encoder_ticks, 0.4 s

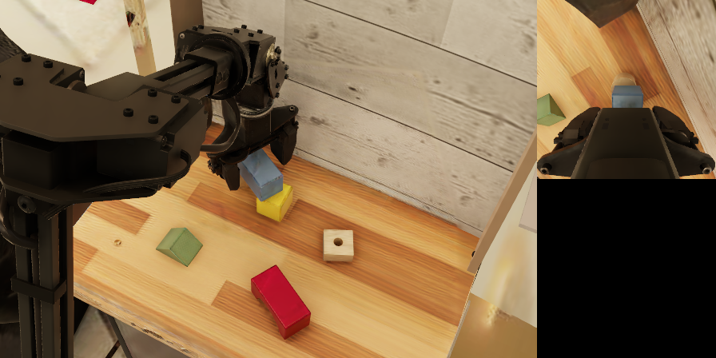R joints 6 26 10 1 54 -54, 357 34 53, 1 0 -100, 85 -52 1, 50. Camera -12 -155 636, 51 24 -83, 43 -90 0
2113,2343,2162,2059,2665,1428,50

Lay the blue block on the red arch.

2114,2344,2163,2059,2664,1428,17
